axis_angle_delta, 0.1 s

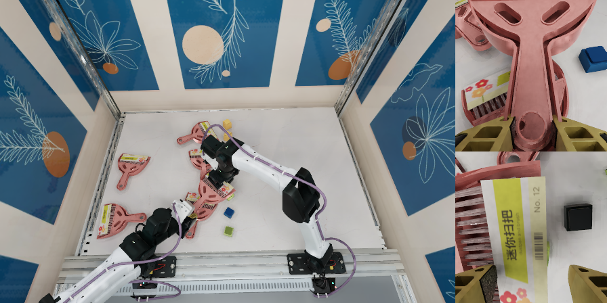R 290 29 110, 8 14 -99, 68 -73 -5, 53. L 175 147 70, 62 -57 -54, -68 -73 -1, 23. Camera -140 6 974, 55 0 -84, -2 -100 -1

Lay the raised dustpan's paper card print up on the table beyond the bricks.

right position: 0.2 1.1 -0.1; rotation: 0.91 -0.23 0.35 4.3; gripper: 5.4
left position: 0.1 -0.1 0.3; gripper: 0.0
